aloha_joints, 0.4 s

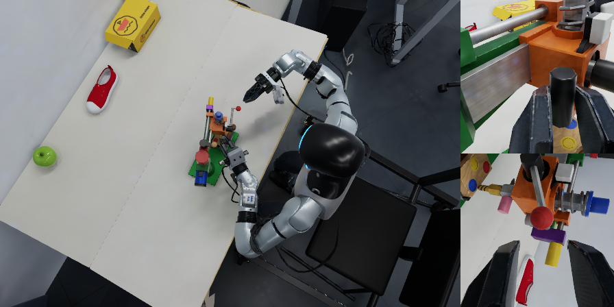R joints -39 -60 6 18 -9 -66 42, 307 -128 188, 37 87 -34, 13 31 94, 30. L joints -39 56 -56 -32 -50 0 36, 314 23 147, 83 -55 -6, -55 -83 -3, 15. Camera 156 274 1159, 11 -21 -97, -88 -47 0
[-0.672, 0.985, -0.975, -0.553, -0.873, 0.009, 0.631, 0.18, -0.689, -1.049, 0.108, 0.310, -0.161, -1.153, 0.733, 0.37]

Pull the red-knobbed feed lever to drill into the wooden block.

[-0.672, 0.985, -0.975, -0.553, -0.873, 0.009, 0.631, 0.15, -0.694, -0.981, 0.109, 0.243, -0.231, -1.071, 0.722, 0.38]
